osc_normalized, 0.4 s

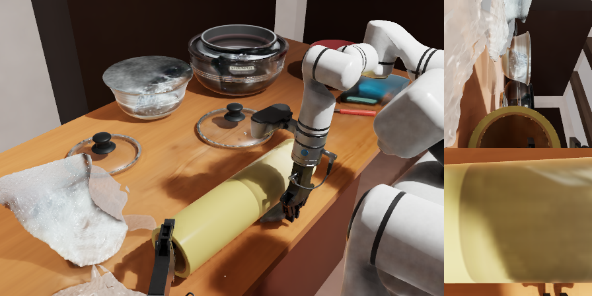R 270 -15 23, 5 8 -100, 1 -100 -8, 13. L 351 244 95, 65 -76 1, 0 0 100, 45. Camera -81 572 630, 57 -61 -55, -73 -68 0

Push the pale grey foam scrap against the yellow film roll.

[-0.113, -0.119, 0.292, 0.000, 0.000, 0.000, 0.62, -0.087, 0.260, 0.179, -0.003, 0.006, 0.000, -0.45]
